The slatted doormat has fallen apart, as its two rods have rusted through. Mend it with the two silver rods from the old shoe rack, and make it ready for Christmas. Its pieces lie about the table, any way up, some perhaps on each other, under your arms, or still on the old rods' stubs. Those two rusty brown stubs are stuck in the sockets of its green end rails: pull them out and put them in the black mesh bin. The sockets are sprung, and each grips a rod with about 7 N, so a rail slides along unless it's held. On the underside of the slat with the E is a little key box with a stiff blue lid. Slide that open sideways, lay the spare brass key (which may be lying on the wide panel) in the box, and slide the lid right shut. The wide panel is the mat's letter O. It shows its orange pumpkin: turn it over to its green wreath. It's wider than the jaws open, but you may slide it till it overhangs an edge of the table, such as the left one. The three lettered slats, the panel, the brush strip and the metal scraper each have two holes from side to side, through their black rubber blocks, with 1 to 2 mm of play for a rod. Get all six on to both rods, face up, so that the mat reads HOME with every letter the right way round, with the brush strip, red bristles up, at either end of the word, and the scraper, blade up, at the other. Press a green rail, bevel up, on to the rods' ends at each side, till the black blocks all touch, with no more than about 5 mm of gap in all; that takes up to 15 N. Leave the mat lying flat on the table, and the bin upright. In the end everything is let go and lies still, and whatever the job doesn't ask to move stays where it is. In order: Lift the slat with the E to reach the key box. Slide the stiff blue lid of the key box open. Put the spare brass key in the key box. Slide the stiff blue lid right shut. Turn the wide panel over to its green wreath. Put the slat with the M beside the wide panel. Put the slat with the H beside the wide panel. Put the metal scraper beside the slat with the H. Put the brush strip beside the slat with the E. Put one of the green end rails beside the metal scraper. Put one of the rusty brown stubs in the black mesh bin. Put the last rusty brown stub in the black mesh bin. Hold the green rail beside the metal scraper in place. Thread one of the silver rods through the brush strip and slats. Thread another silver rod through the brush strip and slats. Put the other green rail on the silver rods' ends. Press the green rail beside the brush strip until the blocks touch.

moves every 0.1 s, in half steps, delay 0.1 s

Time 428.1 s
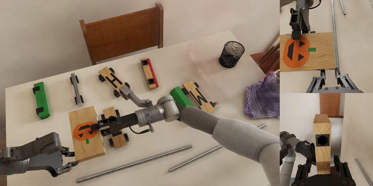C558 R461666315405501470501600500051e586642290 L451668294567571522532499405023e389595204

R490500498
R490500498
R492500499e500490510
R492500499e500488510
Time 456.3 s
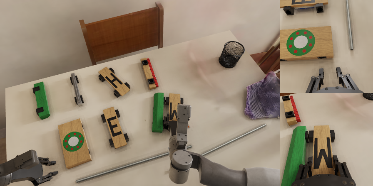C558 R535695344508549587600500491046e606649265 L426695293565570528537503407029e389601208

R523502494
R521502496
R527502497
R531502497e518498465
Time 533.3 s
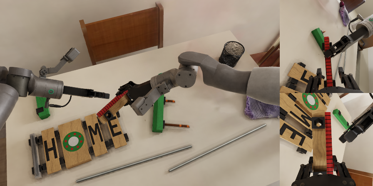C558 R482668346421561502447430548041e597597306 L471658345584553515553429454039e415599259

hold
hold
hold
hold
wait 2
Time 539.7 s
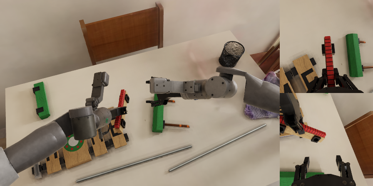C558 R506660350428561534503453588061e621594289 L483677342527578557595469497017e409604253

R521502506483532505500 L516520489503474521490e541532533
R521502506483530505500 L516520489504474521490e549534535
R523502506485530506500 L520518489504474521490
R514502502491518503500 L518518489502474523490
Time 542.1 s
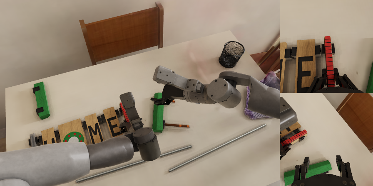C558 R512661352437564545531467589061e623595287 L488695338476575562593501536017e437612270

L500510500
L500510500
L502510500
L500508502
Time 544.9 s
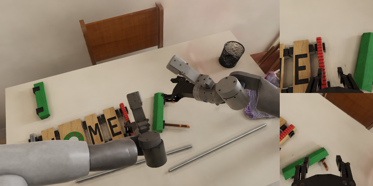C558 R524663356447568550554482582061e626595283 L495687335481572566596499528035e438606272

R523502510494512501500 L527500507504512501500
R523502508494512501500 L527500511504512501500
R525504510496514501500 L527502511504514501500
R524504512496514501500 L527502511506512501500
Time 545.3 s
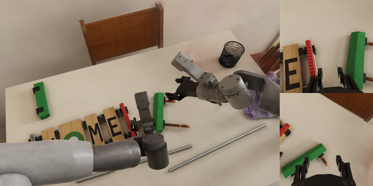C558 R529664357451570552561486578061e627594281 L501686337487570570598499519035e440606272

R523504510493512503500 L527502509506512501500
R525502510494512501500 L527504509504512501500
R525504510494512501500 L523504508502512500500
R521502510496512501500 L523502508502510500500
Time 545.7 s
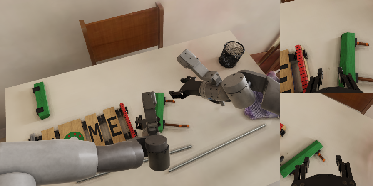C558 R533665358454572552568491573061e628594280 L506687339494568573600499510035e442606273

R521502510496512501500 L519502507504508501500
R517502507496508501500 L519502505504508501500
R517502509498508500500 L517504505502508500500
R515502509498508500500 L515502505502508500500
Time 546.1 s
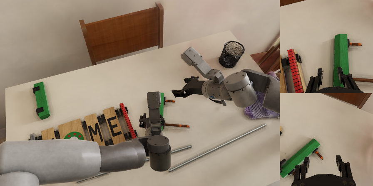C558 R536665359457573553573494568061e628594280 L510687341498566575600499504035e443606273

R513502506496506501500 L513502504502506500500
R513502506496506501500 L513502504502506500500e499518496
R511500506 L508502501e497520495
R511500506500506500500 L504506501500502500500
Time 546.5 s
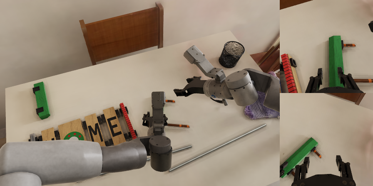C558 R538666360459574553576496565061e628594280 L513687342502564577600499498035e444607273

R511500506498506500500 L506502503
R509500506498506502500 L510502504500504500500
R511500508498506502500 L510502502
R513500506 L508502503502504500500e497518495
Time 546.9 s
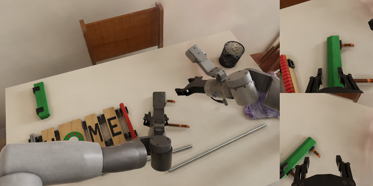C558 R539666360460575553578497562061e629594279 L514687342503564577600499497035e444609273

R513500506498506500500 L510502504e495522493
R511500506498506500500 L506506501500502500500
R509500506498506500500 L506502503
R511500506498506502500 L508502503500504500500
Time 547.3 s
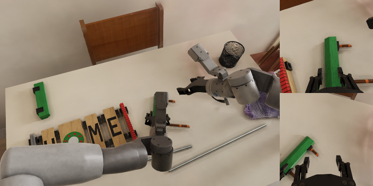C558 R541666361462576553580498560061e629594279 L516687343505563578600500494035e444611272

R511500508 L510502502500506500500
R511500508498506502500 L510502504e495518495
R509500506 L506500503502502500500e495522493
R505500505
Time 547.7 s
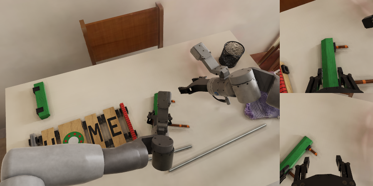C558 R543667362463576553582500557061e629594279 L518687343507562578600500491035e444613272

R504500503 L498502500
hold
hold
hold
L500522514500500500528
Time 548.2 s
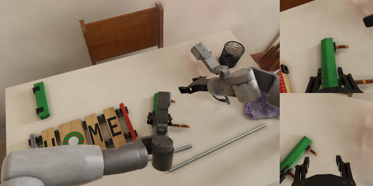C558 R543667362463577553582501557061e629594279 L518687343507562578600500491035e444614272

L500538524500500500528
L499532516500500500517
L502526514
L503524517e506534489
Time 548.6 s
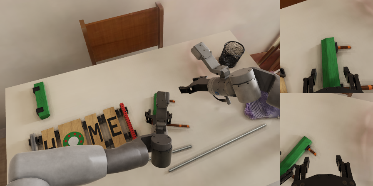C558 R543667362463576553583500556061e629594279 L518693347507562578600500491063e446617271

L502524514e504536489
L501524508
L501516508
L503512507
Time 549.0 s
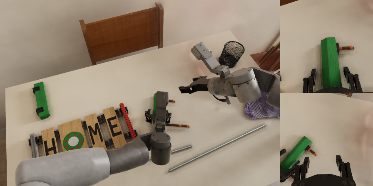C558 R543667362463576553583500556061e629594279 L518697349507562578600500491063e447622270

L503512507e504522490
L503514509e504526489
L501516506
L499508506
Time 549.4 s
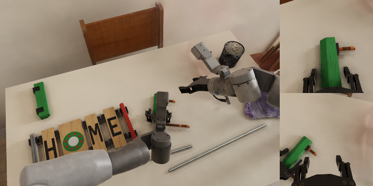C558 R543667362463576553583500556061e629594279 L518699351507562578600500491063e448625268

L504502503
hold
hold
hold
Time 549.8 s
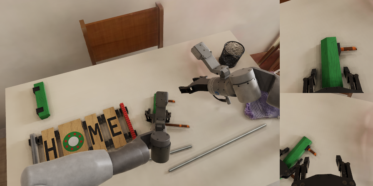C558 R543667362463576553583500556061e629594279 L518700352507562578600500491063e449626268

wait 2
L500500500500500500460
L500500500500500500460
L500500500500500500460
L500500500500500500461
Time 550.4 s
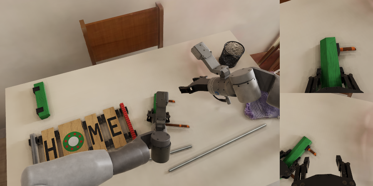C558 R543667362463576553583500556061e629594279 L519700352507562578600500491040e449626268

L500500500500500500461
L500500500500500500461
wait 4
R495498505501498504500 L500488500
R490496510500498510500 L500476500
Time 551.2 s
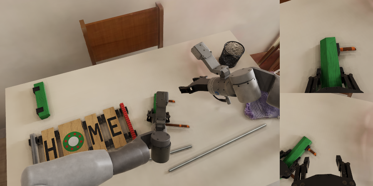C558 R543666362463576553582501557061e629594279 L519700352507562578600500491040e448626268

R492498513500498512500 L500466502
R492498513500498512500 L497466504
R497500508501500508500 L498478502e491506494
R497502506501500506500 L497478506499500496490e485510491
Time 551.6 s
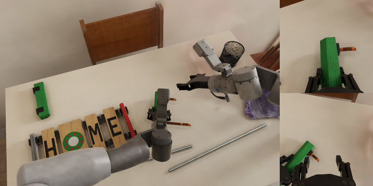C558 R541665365455572553581508558061e629594279 L519695352507562578600500490040e447624269

R493502507500498510500 L497478508498498489490
R492500509500498512500 L496470513500498488490
R494500509498498510500 L496470511500500490490
R492500509498498510500 L496470511500500490490
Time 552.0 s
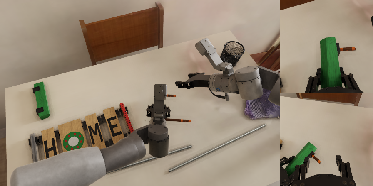C558 R539665366449568552579514559061e629595279 L518690353511562577599494491040e444625268

R488498512502496513500 L493474517501498484490
R485500514501496516500 L492478523500498478490
R487500514499498516500 L487482526498498475490
R492502509498498510500 L491488517498498486490
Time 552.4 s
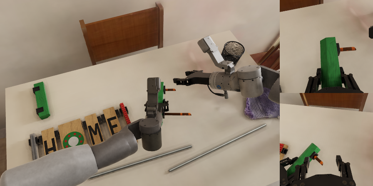C558 R537664369441562552576521561061e628595279 L518686356519561577598481491040e439624267

R490500508500498510500 L489488518498498486490e486512487
R485498514501496516500 L492484521500498478490e482516485
R485500514499496518500 L483484528500496476490
R492504509498498510500 L489488516498498486490
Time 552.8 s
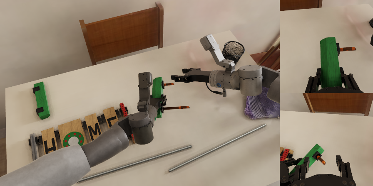C558 R535663372433555550572529563061e627596281 L517683360527559576594468492040e436626264

R492502509498498510500 L489488516498498486490
R488498510500498514500 L493484519499498480490
R488500512500498514500 L486486522499496482490
R488502510500496512500 L488488520499498484490
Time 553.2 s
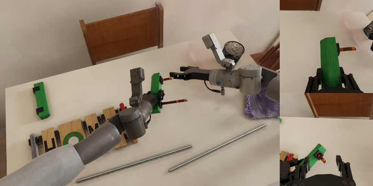C558 R533662374428548549568536564061e626598283 L515681364533556576590456493040e433627263

R490502510500498510500 L491488517499498484490
R492502509498498510500 L489488516498498486490
R491502507498498510500 L493490515500498488490
R492500509501500508500 L491490515500498488490
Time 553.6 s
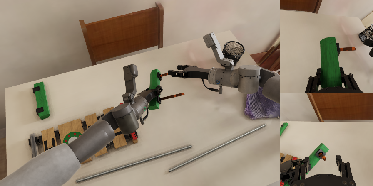C558 R531662376423542548563541566061e624599285 L514679367539553576584447494040e432628262

R491500505501498508500 L494492511498498487490
R491500505499498508500 L492492513500498490490
R493500505 L494492509499500492490
R493498505501498504500 L494494509499498494490
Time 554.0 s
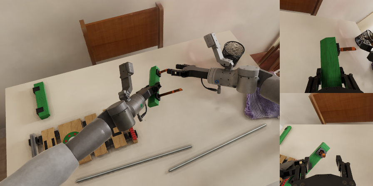C558 R530662377421538547561544566061e623600286 L514678369542550576580440495040e432628261

R493496505501498506500 L494492509501498492490
R493500505499500506500 L496492510499500492490
R493498505499500506500 L494492509499498492490
R493498505501498506500 L494490511501498492490
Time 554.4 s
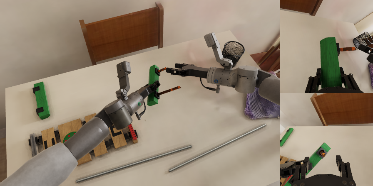C558 R529662378419535547559546567061e622601287 L513677370545548575577436495040e432629261

R493496507501498506500 L497492508499500492490
R493498505499500506500 L494494509499498492490
R493498505499500506500 L494492511499498492490
R493498505501498506500 L494492509499500492490
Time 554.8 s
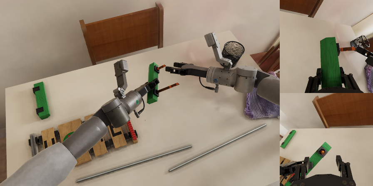C558 R528661379417532546556548567061e621602288 L512676372547546575573432496040e432629260

R493498505501498506500 L497492508501500492490
R495500503 L497494506
R496498501 L495498503
R496496501 L497496504
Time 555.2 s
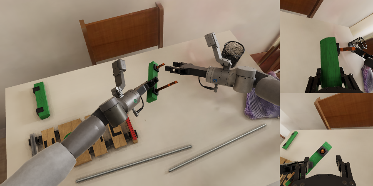C558 R528661380416529546554549568061e620603289 L512675373549544575571430496040e432630260

R496498501 L498496502
R496498499 L498496502
L500496502
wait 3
R493502503500500500467
